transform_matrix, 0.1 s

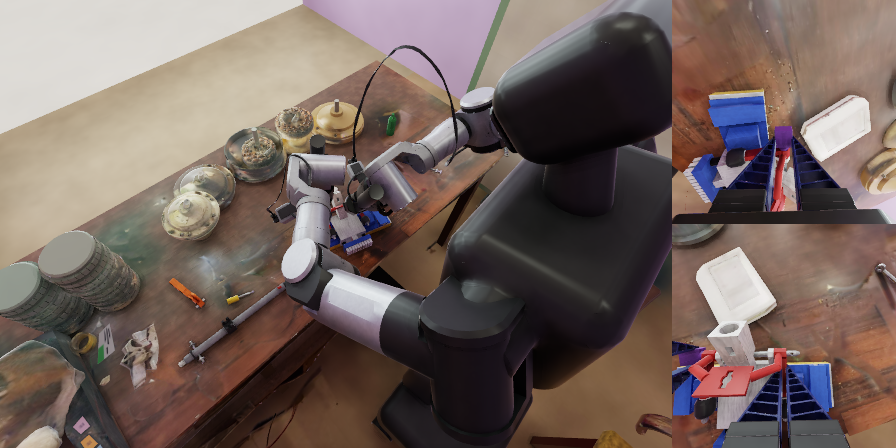R 409 -93 57, 46 -17 -87, -36 -93 -1, 8. L 474 20 59, 19 -7 -98, 91 -36 20, 24. Camera 49 386 910, 37 -39 -85, -72 -69 0
right matrix: 0.811 -0.363 0.458 0.409 -0.321 -0.932 -0.171 -0.093 0.489 -0.008 -0.872 0.057; gripper: 0.008
left matrix: 0.363 0.912 0.192 0.474 0.932 -0.357 -0.066 0.020 0.009 0.203 -0.979 0.059; gripper: 0.024

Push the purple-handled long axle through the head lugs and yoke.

right matrix: 0.812 -0.362 0.458 0.409 -0.320 -0.932 -0.171 -0.094 0.489 -0.008 -0.872 0.056; gripper: 0.023
left matrix: 0.362 0.912 0.194 0.474 0.932 -0.355 -0.070 0.018 0.005 0.206 -0.979 0.060; gripper: 0.000
